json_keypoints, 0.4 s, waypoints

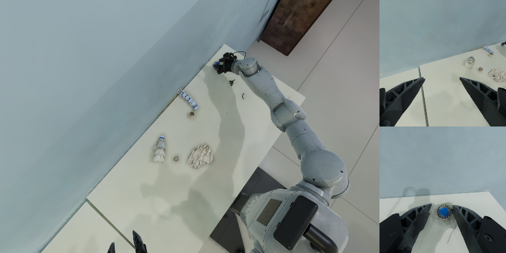R 629 -532 31, 78 -7 -62, -9 -100 0, 48. L 358 416 246, 75 -29 -59, -36 -93 1, 79. Camera 316 88 1045, 17 -20 -96, -76 -65 0
{"right": {"points": [534.7, -523.2, 105.0, 631.8, -498.0, 30.8, 625.7, -565.6, 30.9]}, "left": {"points": [267.5, 451.6, 316.2, 340.3, 370.2, 246.1, 375.7, 462.5, 245.4]}}

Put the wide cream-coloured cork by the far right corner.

{"right": {"points": [523.1, -525.4, 145.6, 621.6, -488.5, 72.3, 613.7, -578.5, 72.1]}}
